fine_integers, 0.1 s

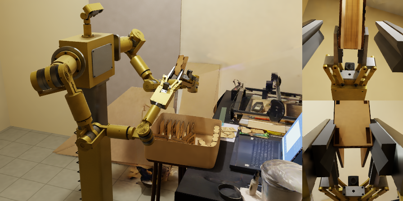R 491 -60 452, 20 81 55, 97 -10 -21, 28. L 497 14 433, 4 -84 55, -97 10 23, 55. Camera 936 -1677 903, -32 88 -34, 94 34 0
49100,-5960,45217,-9313,-5594,-14196,2823,49688,1391,43329,8628,-6253,12236,5475

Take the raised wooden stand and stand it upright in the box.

49317,-5945,45155,-9383,-5555,-14197,1839,49706,-95,45028,8573,-6295,12263,5572
